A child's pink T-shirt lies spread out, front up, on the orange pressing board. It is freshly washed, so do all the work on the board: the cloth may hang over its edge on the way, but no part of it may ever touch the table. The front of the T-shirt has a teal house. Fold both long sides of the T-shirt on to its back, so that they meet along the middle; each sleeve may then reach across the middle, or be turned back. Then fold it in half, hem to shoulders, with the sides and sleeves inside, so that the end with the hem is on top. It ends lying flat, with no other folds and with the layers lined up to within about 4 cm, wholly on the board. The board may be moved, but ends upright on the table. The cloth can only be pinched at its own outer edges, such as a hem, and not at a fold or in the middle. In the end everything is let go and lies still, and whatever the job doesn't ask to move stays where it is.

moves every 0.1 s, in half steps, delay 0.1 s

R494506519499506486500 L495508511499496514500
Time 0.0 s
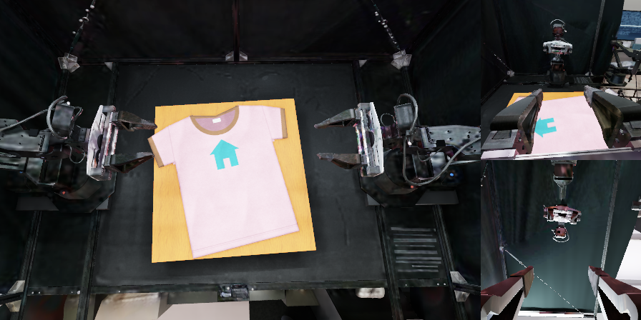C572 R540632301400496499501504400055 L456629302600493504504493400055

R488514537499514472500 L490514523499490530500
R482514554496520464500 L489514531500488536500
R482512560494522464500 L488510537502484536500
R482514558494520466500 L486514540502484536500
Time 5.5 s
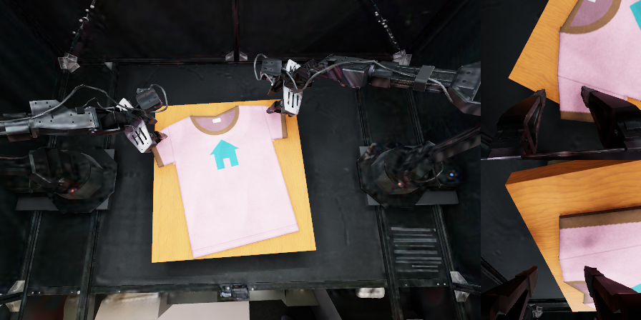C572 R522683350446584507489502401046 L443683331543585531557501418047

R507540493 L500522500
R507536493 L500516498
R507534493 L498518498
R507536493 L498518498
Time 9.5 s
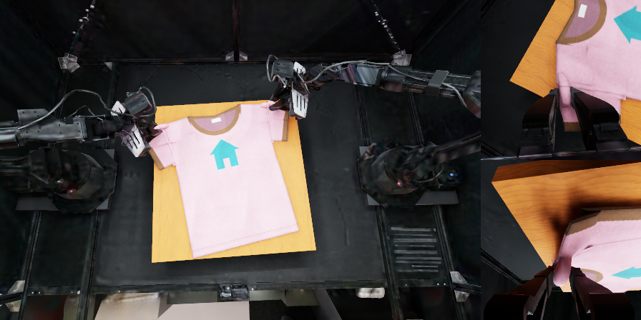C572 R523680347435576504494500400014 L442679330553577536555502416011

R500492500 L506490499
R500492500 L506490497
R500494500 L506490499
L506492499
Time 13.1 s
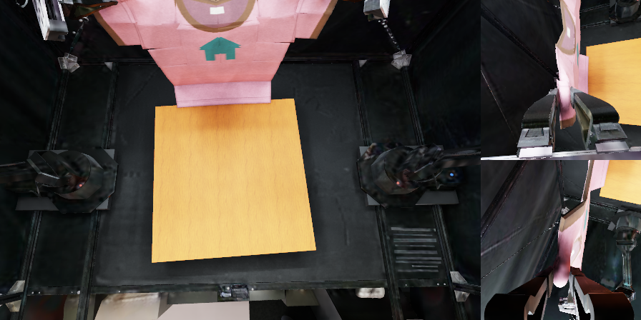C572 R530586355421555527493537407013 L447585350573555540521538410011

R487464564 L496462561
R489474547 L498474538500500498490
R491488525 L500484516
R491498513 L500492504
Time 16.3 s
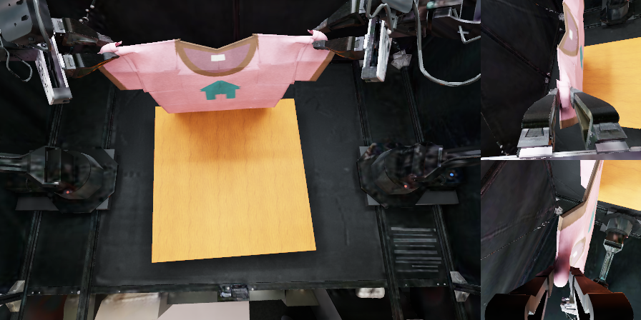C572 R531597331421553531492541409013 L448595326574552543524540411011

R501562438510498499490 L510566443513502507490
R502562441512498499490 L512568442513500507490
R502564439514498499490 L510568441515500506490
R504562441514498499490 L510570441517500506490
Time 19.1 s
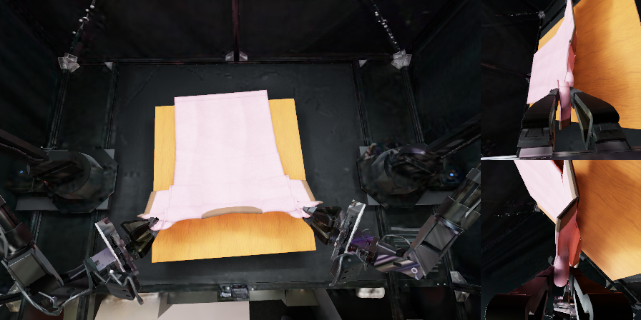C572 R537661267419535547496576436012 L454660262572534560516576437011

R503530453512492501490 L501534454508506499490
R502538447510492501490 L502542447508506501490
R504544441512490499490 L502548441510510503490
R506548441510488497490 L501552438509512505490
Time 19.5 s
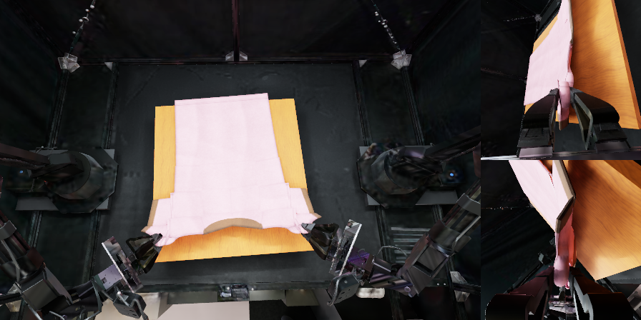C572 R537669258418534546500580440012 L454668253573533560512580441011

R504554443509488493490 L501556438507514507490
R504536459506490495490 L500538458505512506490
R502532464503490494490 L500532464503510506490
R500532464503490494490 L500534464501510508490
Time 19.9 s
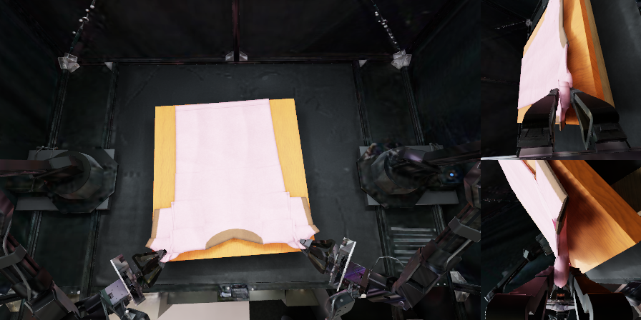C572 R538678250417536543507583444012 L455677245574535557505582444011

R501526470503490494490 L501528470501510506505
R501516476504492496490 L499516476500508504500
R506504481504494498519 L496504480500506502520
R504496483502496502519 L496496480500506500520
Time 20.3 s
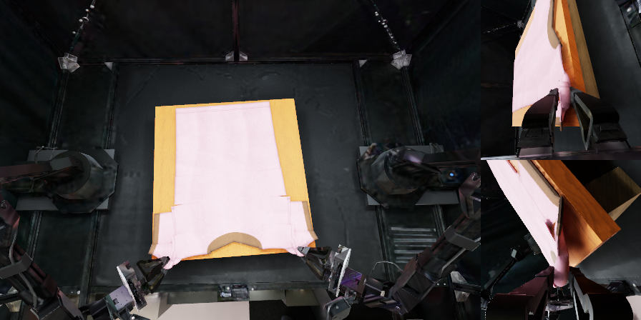C572 R538684246418540541513582445015 L456682241574539555499582443017

R506490481502496502515 L494490481500504498514
R506486483 L494486479
R506466485494500499514 L492468481494502499514
R508448485487502495513 L492450483486498501513
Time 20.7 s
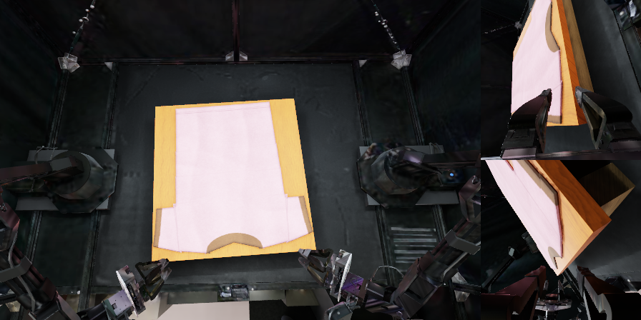C572 R538683243419542541514582445036 L455682238574540554497582443036

R508424495477504492507 L493426493474496505507
R504408504469506491500 L494410503466494506500
R501432506477504494500 L496434504476496501500
R495460509488502501500 L503460508488496497500
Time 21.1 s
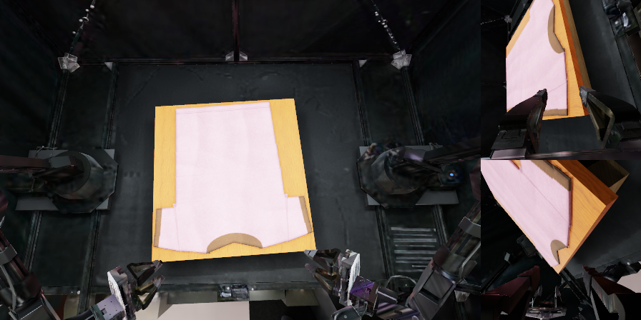C572 R540674242423551537518574435043 L454672237570551550495574432043

R497480506 L500482502
R498482502 L500484502
R498484502 L500484502
R498484504 L502484502
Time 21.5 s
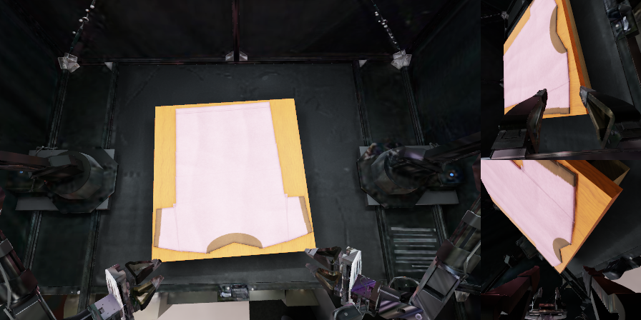C572 R540672242423553536518572432043 L454670238569552549496571430043

R498488502 L502486502
R498494502 L500492502
R498496504
hold
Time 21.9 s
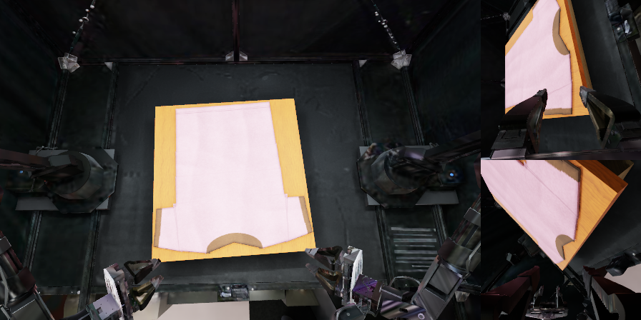C572 R539670242422552535517571432043 L454669238570552549497571430043

hold
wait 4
R499502508496502496500 L499502508496500502500
R500504516491502495500 L499504514492498503500
R498506534483504490500 L497508532481494506500
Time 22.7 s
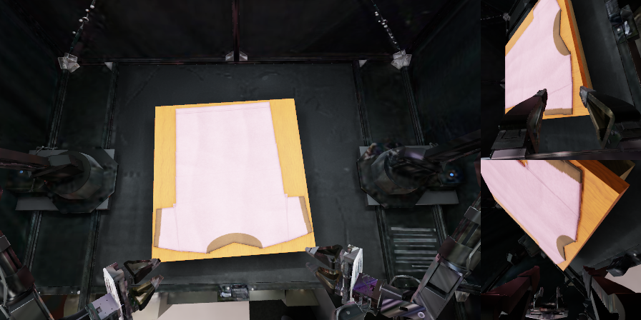C572 R539670244423553535517571431043 L454668238570552548496570429043

R495508547474506487500 L497512551473490511500
R494508557468508483500 L499514562465488512500
R494512561464508480500 L497516567461488514500
R495512563462508480500 L495516569461488514500
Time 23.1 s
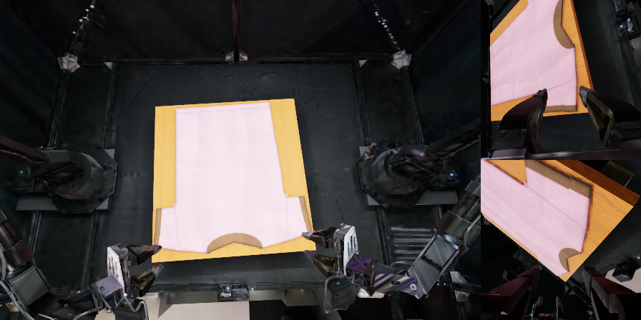C572 R538670252429564529519558421043 L454669246565564541496557418043

R497514563464508480500 L495518567461488514500
R496518561464508480500 L495522567461488514500
R496520559462508480500 L495526565463488514500
R496526557462510482500 L494532561463488514500
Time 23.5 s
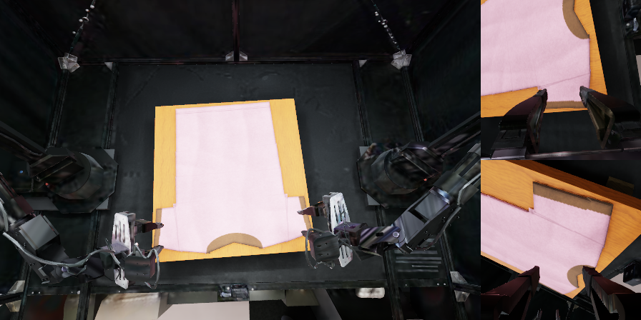C572 R537672264439577517521536409043 L453670258558577528499535406043

R495528549466510484500 L494534555469490513500
R496528535474506487500 L495532543475492513500
R497524525479504488500 L496530535481494510500
R498522520481504490500 L495530527483496510500
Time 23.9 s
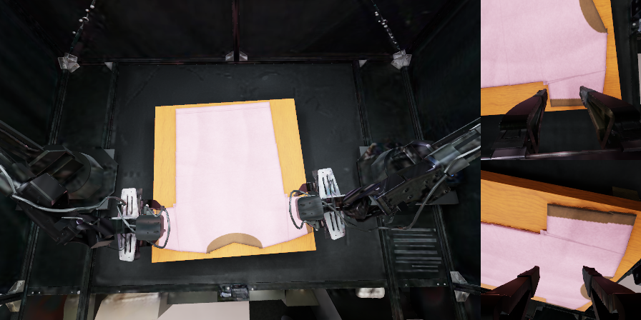C572 R537675274447585506518518403043 L453673268552584516503517401043

R496518515483504492500 L496526523485496508500
R495516513485504494500 L498524520489496507500
R497514508487502495500 L498522516491496507500
R497512506489502495500 L497520512493498507500
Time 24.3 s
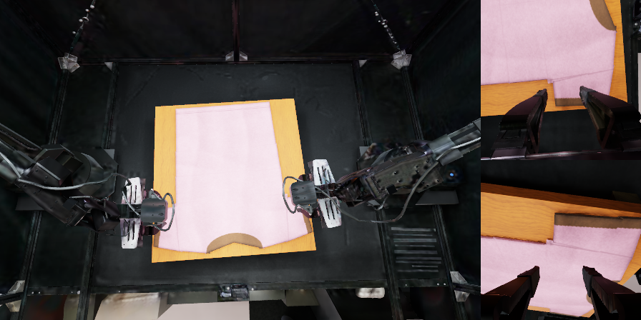C572 R537677278451587500517509402043 L453675272549587509504508400043

R497512506489502495500 L497522510493498507500
R495512507489502495500 L497522512493498507500
R495512507489502495500 L498522514493496507500
R494510503492502497500 L499520510497498506500
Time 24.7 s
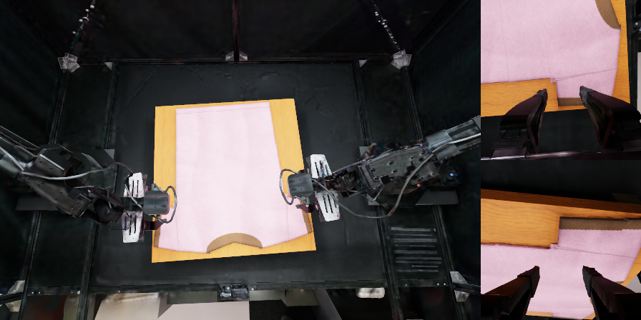C572 R536678280453588496516504401043 L452677274548588505505503400043

R496510498 L498516504
R497508494 L498514500
R495506492 L498514500
R495506494 L498514500
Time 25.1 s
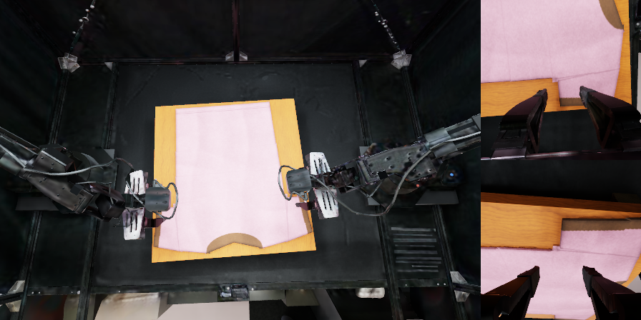C572 R536678281454588494515502401043 L452677275547588504506502400043

R497506494 L498516500
R498506496 L498514500
R498502498 L500508502
L500504502
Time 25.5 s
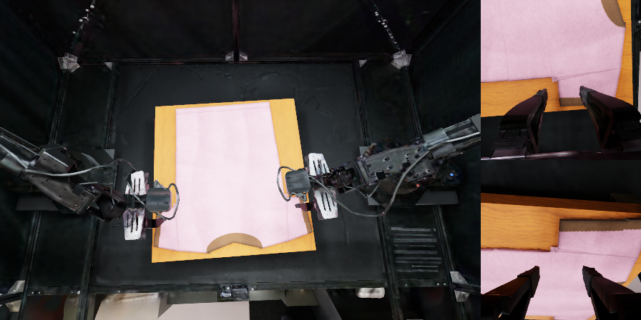C572 R536679280454589494515501401043 L452678275546589505506502400043

hold
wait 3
R498510498 L500512500
R498524498 L500526500
R500534500 L502534498
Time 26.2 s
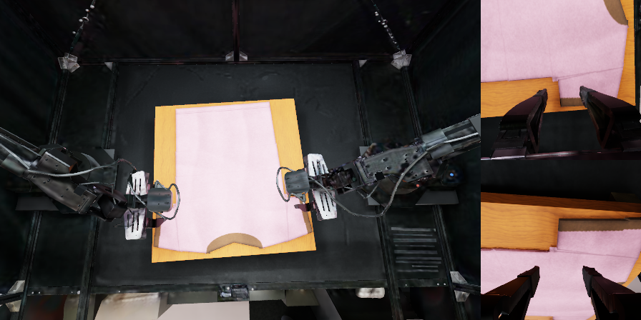C572 R535680280454588493516501401043 L452681275545589504505502400043

R504542502 L502536500
R506540501 L500534500
R506538503 L500530500
R506532501 L500524500
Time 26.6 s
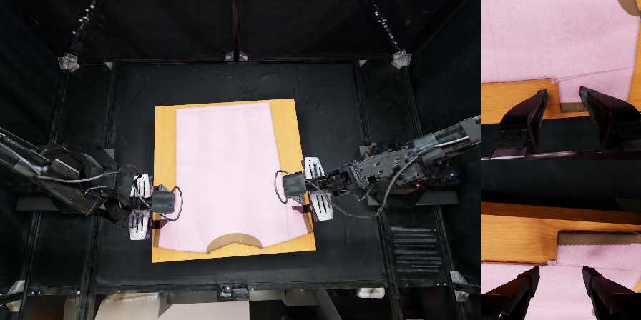C572 R535686280454588493516501401043 L452686275545589504505502400043

R506528501 L500524502
R506522503502502498460 L498524502500498502460
R511520505502500496460 L496522502502498504460
R511518507504500496471 L491522513505498506470
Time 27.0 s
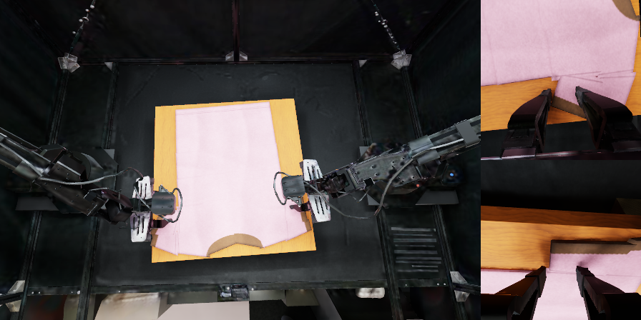C572 R534688280452587493515500401021 L454687274549587502505500400027

R514518502501500494489 L489522507503498508478
R514518501501500494489 L488520501503500508483
R516520502501500494489 L488520501503500508483
R514518501 L488520501503500506483
R516520502501500494490 L486522501503500508490
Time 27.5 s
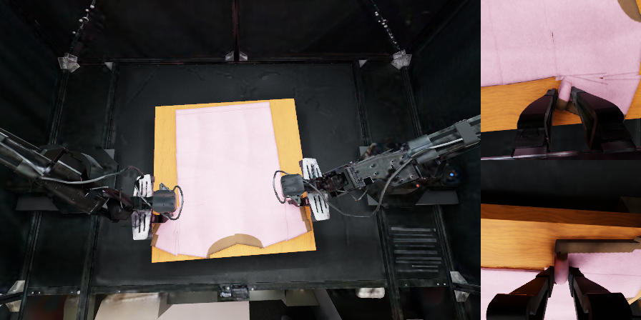C572 R534688280451587493515501401012 L454687275549587503506500400018

R516500500501500494490 L486504501503500508490
R516482502501500494490 L488484501503500508490
R514460501 L490462503503498506490
R504440498 L498442500500498502488
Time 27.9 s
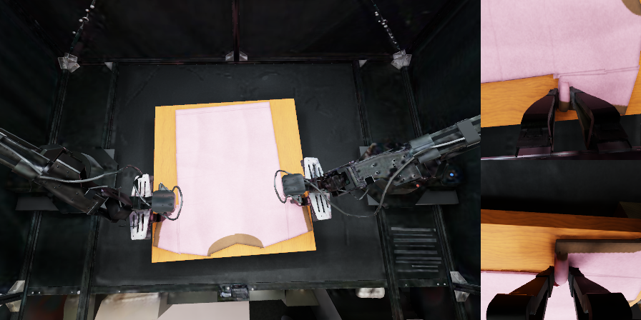C572 R536687281454589494515501401012 L452686275546589504506502400012

R498450496 L506450495498500498490
R498470496 L507468493498500496490
R498486498 L508484495498500496490
R498488496 L508486495
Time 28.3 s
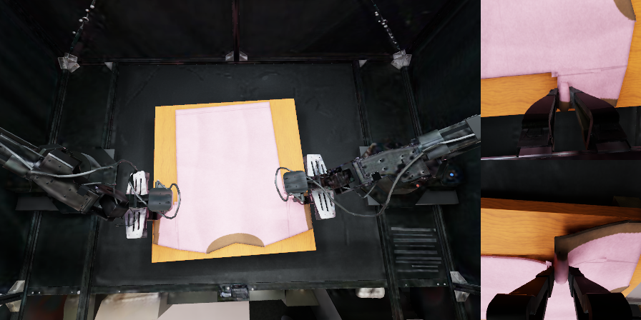C572 R536682281455589494515501401012 L451681276544590505506503400011

R498490498 L507486493
R498490496 L507486493
R500492498 L506488495
R500494498 L504494496
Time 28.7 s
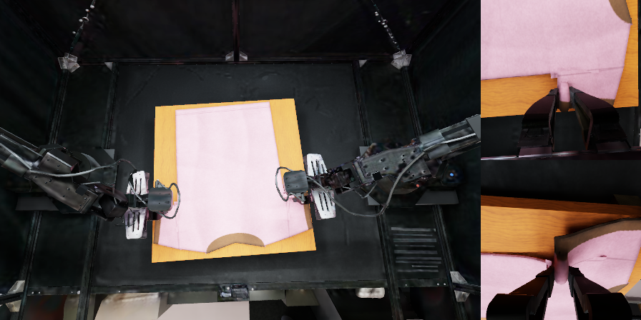C572 R536681281454589494515501401012 L452680275545589504506502400011

hold
hold
hold
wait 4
R492468501500498502490 L508468501
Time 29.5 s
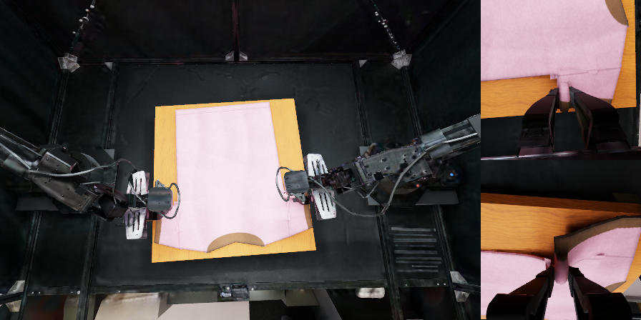C572 R536680280454588494515501401012 L452680275546589504506502400011

R484438502 L516436502500502498490
R464416504501496506490 L535414508499504494490
R448410506499496508490 L550410515501504492490
R435426509497496510490 L562426519501504490490
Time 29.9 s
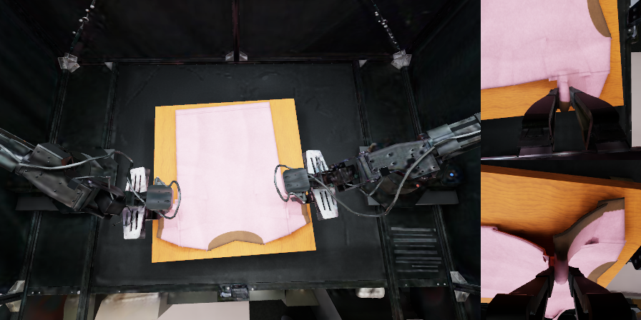C572 R532669279451587492519502402012 L456669275548588503503502400011

R429450510497496510490 L568444519499506488490
R441470510497498508490 L558466516499504490490
R435488509497496508490 L564484517499504490490
R424498508497494510490 L574494516499506488490
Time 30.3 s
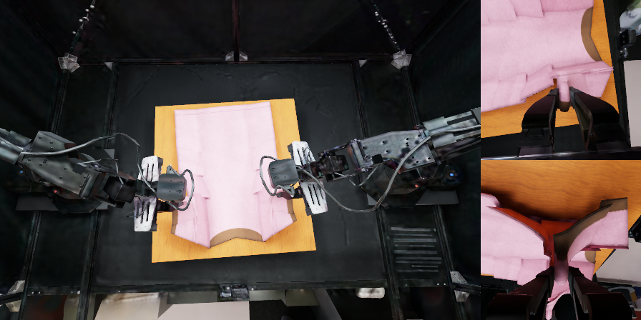C572 R521659280446584489523502403011 L467659278554584501499502400011

R437504509497496508490 L560498516499504490490
R439522511495498509490 L556516516497504490490
R435538509495496511490 L560534514497506488490
R449534510497500506490 L548530513497504490490
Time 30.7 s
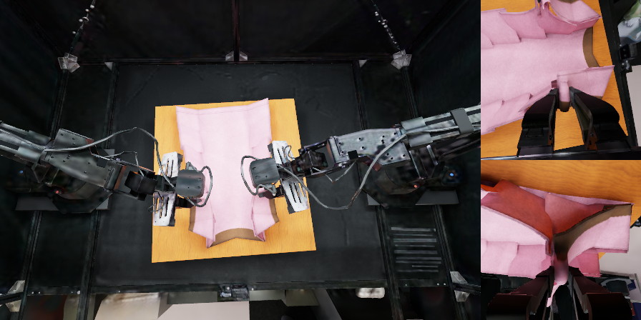C572 R510661280442580485528502404011 L478660280559581498495502400011

R461548510496500504490 L536546512499502494490
R465562508496500504490 L527566509500502496490
R475556511 L517562510
R491566511 L507562511
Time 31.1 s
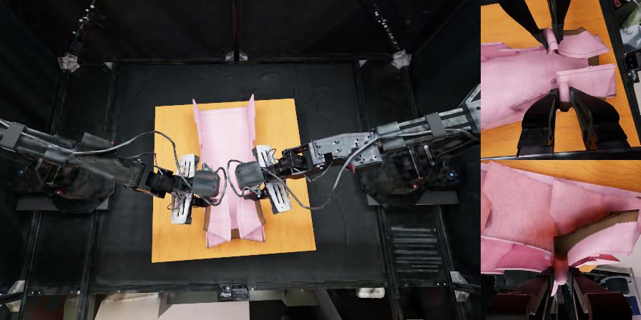C572 R502668280439577482530502405011 L485668281563578496493501400011

R499574510 L501570508
R501572512 L495568507
R503560510 L495558507
R505542512500502498520 L493536507500500500520
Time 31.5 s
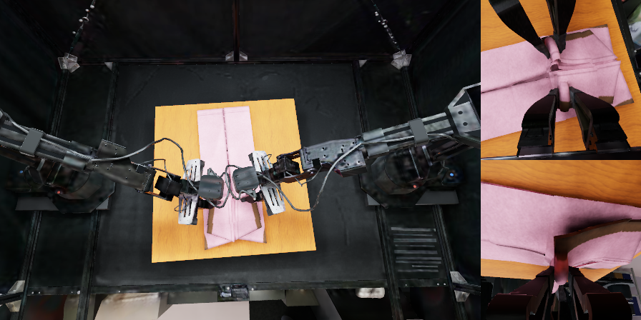C572 R501678280438577482530501405011 L487677281563577496492502400011

R505528512500502498520 L493522507500500502520
R505518512500504498515 L491516509500498502515
R507518513 L493514509
R509500513 L489498507
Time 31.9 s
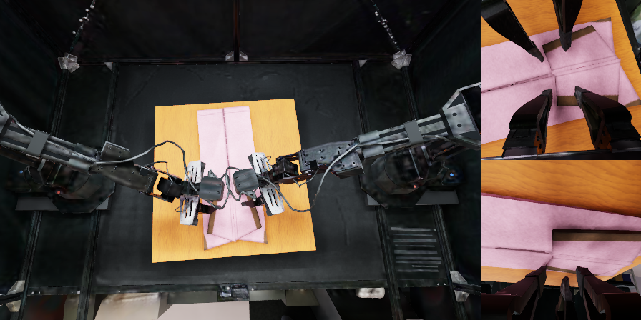C572 R501680280438576482530502405030 L487680281564577496491502400029

R513482511 L485480506
R517460510 L483456506
R515436508 L484438504
R507446509 L490452499
